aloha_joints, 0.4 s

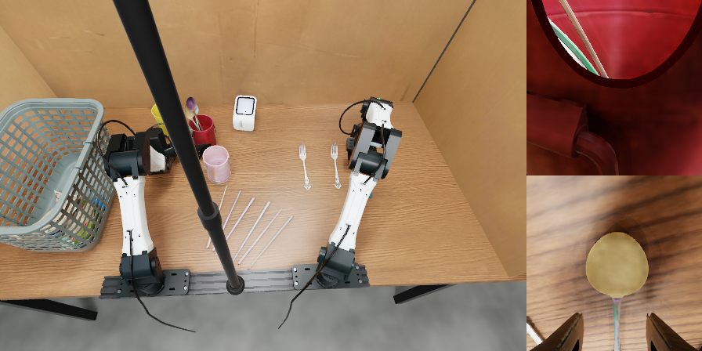R joints -23 144 124 -79 0 -9, 408 -426 23, -16 6 -98, -25 -97 -2, 38. L joints 5 145 76 52 59 16, 541 156 31, 57 -81 -15, -82 -58 2, 89. Camera -181 -49 852, 55 -3 -84, -4 -100 1
[0.089, 2.539, 1.319, 0.915, 1.033, 0.273, 0.95, -0.398, 2.517, 2.164, -1.384, 0.007, -0.152, 0.40]

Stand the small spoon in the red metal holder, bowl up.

[0.089, 2.539, 1.319, 0.915, 1.033, 0.273, 0.89, -0.402, 2.522, 2.120, -1.355, 0.010, -0.156, 0.41]
